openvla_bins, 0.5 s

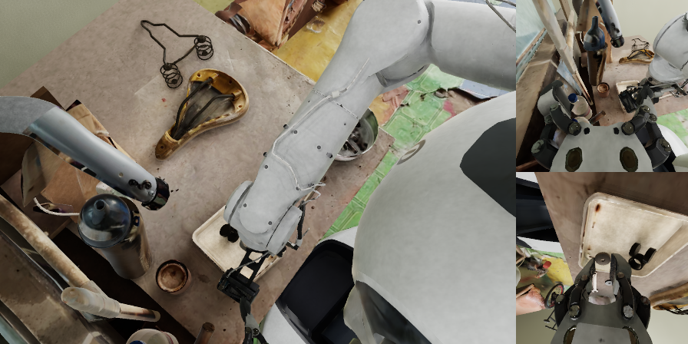R 6 147 893, 0 35 94, -85 -49 18, 27. L -80 222 634, -61 -65 45, 79 -56 25, 120. Camera 929, 0 -34 -94

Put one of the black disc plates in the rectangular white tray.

128 132 138 129 127 123 0 128 128 128 128 128 128 255
